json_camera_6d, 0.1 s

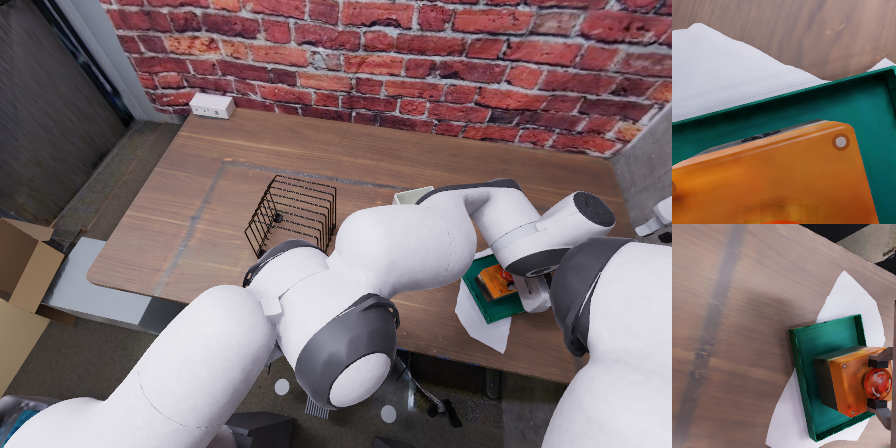R 607 19 588, -44 49 75, -89 -16 -42, 78. L 407 120 733, 0 51 86, -6 -86 51, 38. Camera 791, 0 -51 -86
{"right": {"position": [0.607, 0.019, 0.588], "rotation": [0.087, 0.857, -0.507, -0.892, -0.159, -0.422], "gripper": 0.078}, "left": {"position": [0.407, 0.120, 0.733], "rotation": [-0.998, 0.048, -0.033, -0.058, -0.858, 0.511], "gripper": 0.038}}

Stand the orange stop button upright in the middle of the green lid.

{"right": {"position": [0.607, 0.019, 0.587], "rotation": [0.086, 0.858, -0.507, -0.893, -0.160, -0.421], "gripper": 0.078}, "left": {"position": [0.408, 0.124, 0.740], "rotation": [-0.998, 0.047, -0.031, -0.056, -0.859, 0.509], "gripper": 0.030}}
